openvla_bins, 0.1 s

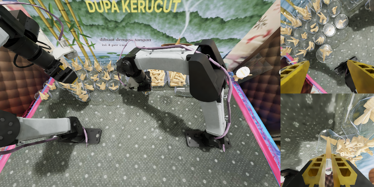R 47 -37 592, 36 29 89, 1 -95 30, 12. L -318 -83 456, 17 34 93, 80 51 -33, 90. Camera 557, -1 -52 -85

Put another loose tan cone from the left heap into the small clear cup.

128 128 128 128 127 128 72 128 128 128 128 128 128 244
